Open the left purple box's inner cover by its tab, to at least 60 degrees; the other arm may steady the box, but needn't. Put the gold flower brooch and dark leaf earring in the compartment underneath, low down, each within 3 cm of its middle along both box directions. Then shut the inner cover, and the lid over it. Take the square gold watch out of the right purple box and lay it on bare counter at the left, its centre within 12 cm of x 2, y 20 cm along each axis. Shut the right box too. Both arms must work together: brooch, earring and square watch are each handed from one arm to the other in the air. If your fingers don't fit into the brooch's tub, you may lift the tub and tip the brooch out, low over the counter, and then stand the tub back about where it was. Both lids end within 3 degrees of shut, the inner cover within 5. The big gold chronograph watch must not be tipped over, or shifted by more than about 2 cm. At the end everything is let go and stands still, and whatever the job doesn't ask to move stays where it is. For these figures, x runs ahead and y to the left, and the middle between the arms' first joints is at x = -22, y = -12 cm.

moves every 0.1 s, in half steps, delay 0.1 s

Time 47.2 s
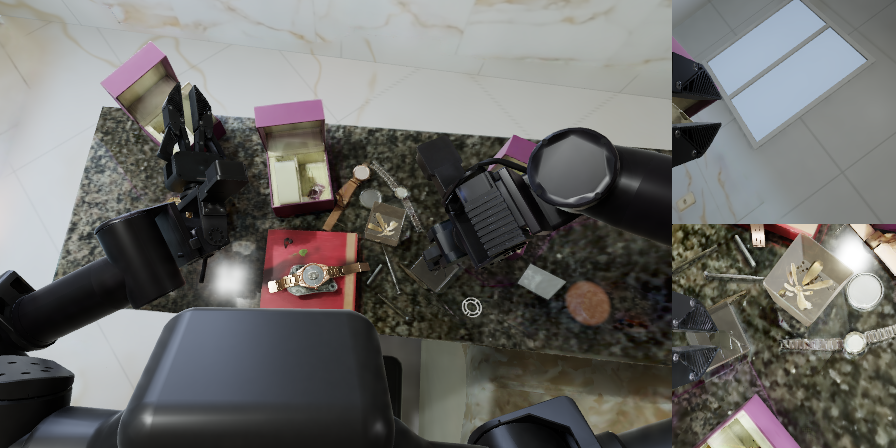C573 R542677287500600499593500537012e603576251 L438649354483491598577560519021e377652250

hold
R495496509504498501500e500498500
R478490529511492507500e495492505
R455480553518486512500e484484514
R431466572522478515500e475474524
R412452583529470518500e468468529
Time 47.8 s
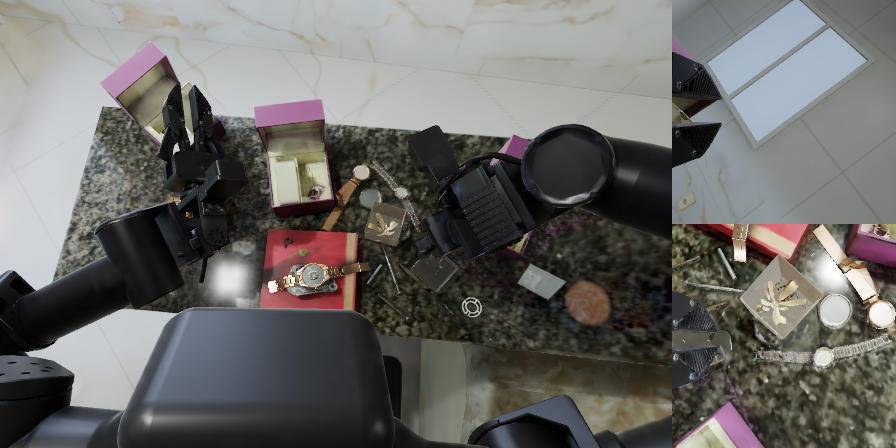C573 R535675294493600507590503544012e601574253 L438649354483491598577560519021e377652250

R394440581531462520500e464464529
R380430569529456520500e458464530
R374424555527454521500e455464528
R378426537523452519500e457466524
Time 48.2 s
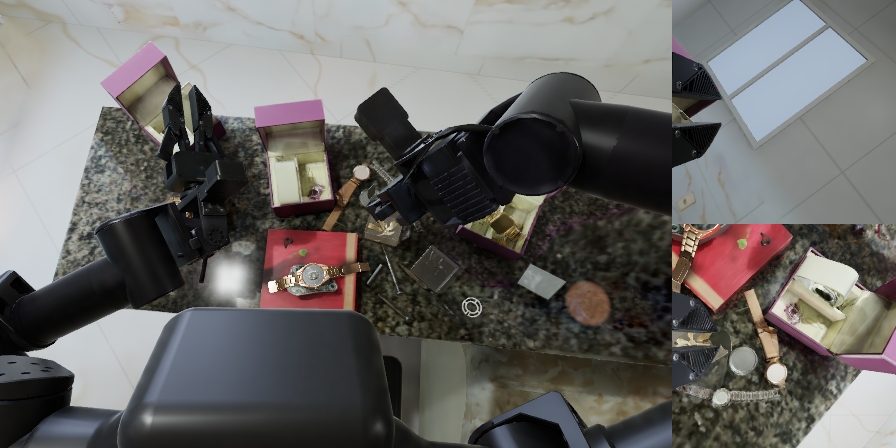C573 R513662309474594522573504568012e594567259 L438649354483491598577560519021e377652250

R389432517518454514500e459468522
R404442505515460510500e462474517
R427454498511468507500e471480512
R457472496506480503500e483488506
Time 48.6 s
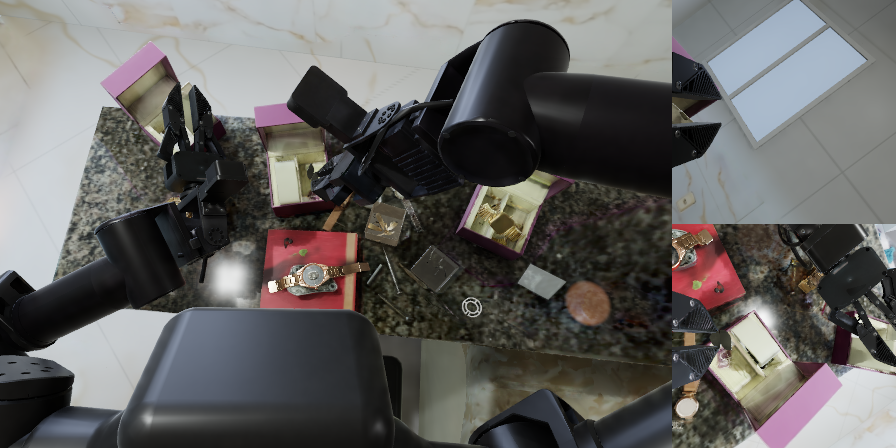C573 R492650312458588522548501587012e587561263 L438649354483491598577560519021e377652250

R484488500504492501500e494496501
R496498501
hold
hold
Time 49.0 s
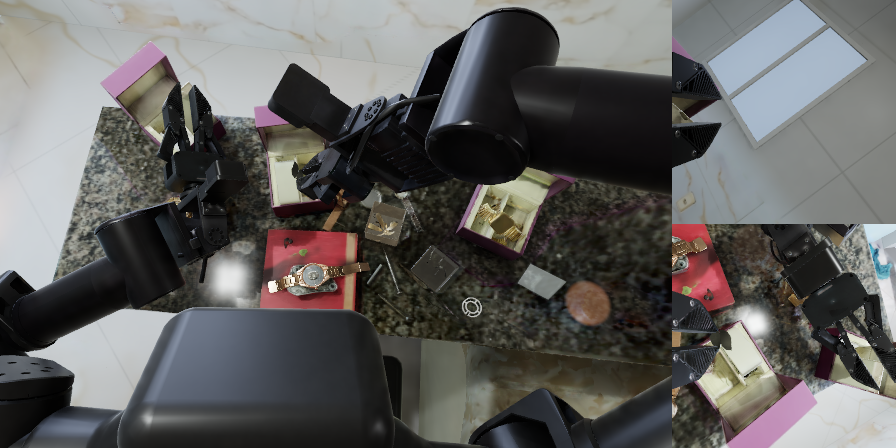C573 R488647312455587522543500590012e585560263 L438649354483491598577560519021e377652250

hold
L503500504e500500502
L509500509498506500500e493492505
L516504516492516501500e481478509
L521502519490522501500e469462510
L525494521488526502500e463450513
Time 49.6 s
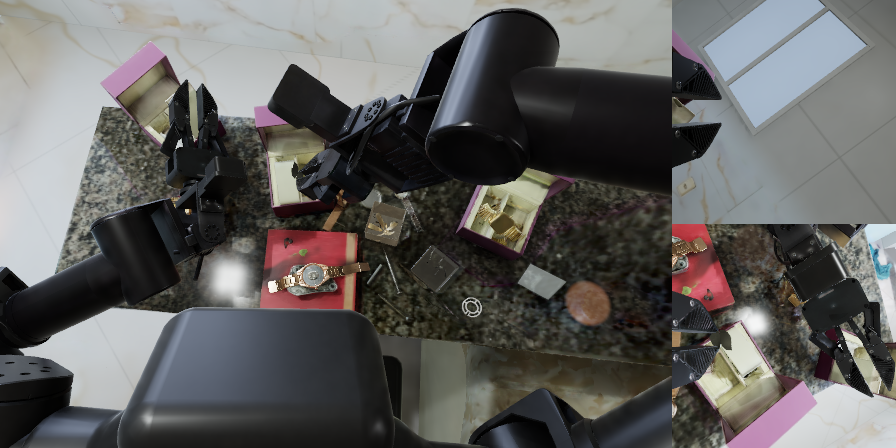C573 R488647312455587522543499590012e585560263 L442650356491495599579560510021e375649251

L531494520486532502500e459440514
L530490516484536502500e455428510
L529488508482536504500e452420506
L528482498480538505500e454412502
